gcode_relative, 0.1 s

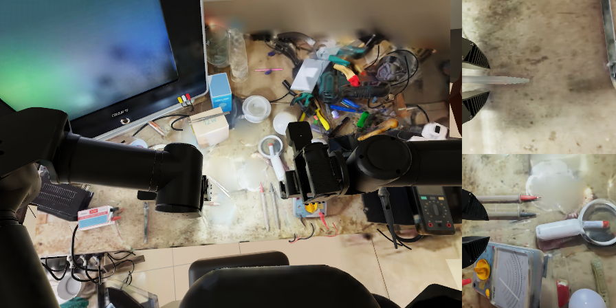R 265 -152 123, 0 0 -100, 1 -100 0, 19. L 283 111 13, -1 1 -100, 99 -14 -1, 27. Camera 163 21 777, 33 -4 -94, -11 -99 0

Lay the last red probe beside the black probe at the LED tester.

T1 G91 G1 X0.7 Y-9.2 Z3.8 A0.0 B-0.2 C-0.2 S19.2
T2 G91 G1 X0.0 Y0.0 Z0.0 A0.0 B0.0 C0.0 S27.6
